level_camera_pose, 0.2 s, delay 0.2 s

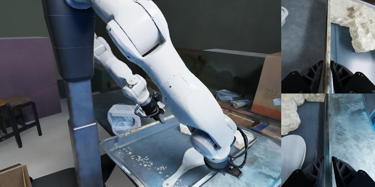R 268 465 497, 37 83 41, 60 13 -79, 16. L 108 465 837, 57 81 16, 59 -27 -76, 13. Camera 504, 0 34 94, 100 0 0
R567616374537583541560513421016 L527616459557581516559473424013

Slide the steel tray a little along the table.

R572612377535585540559513421000 L532613462555582514560473425000
